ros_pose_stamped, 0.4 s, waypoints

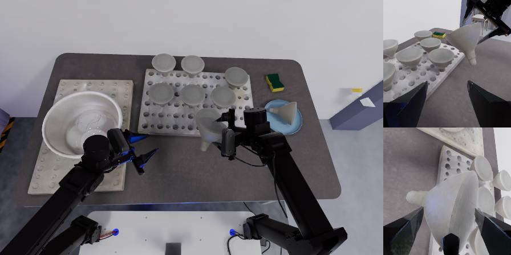R 320 -142 237, 42 59 -69, 84 3 54, 73. L 271 82 245, 49 -81 -31, -85 -52 0, 58. Camera 2 -2 925, 44 -7 -90, -2 -100 7
right_pose: {position: {x: 0.3200, y: -0.1422, z: 0.2368}, orientation: {x: -0.573, y: -0.718, z: -0.395, w: 0.023}}
right_gripper: {position: 0.0729}
left_pose: {position: {x: 0.2715, y: 0.0823, z: 0.2446}, orientation: {x: 0.707, y: -0.395, z: 0.511, w: 0.288}}
left_gripper: {position: 0.0583}

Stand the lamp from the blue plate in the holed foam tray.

right_pose: {position: {x: 0.3189, y: -0.0796, z: 0.2575}, orientation: {x: -0.349, y: -0.818, z: -0.457, w: -0.002}}
right_gripper: {position: 0.0324}
left_pose: {position: {x: 0.2714, y: 0.0822, z: 0.2447}, orientation: {x: 0.707, y: -0.395, z: 0.511, w: 0.288}}
left_gripper: {position: 0.0587}
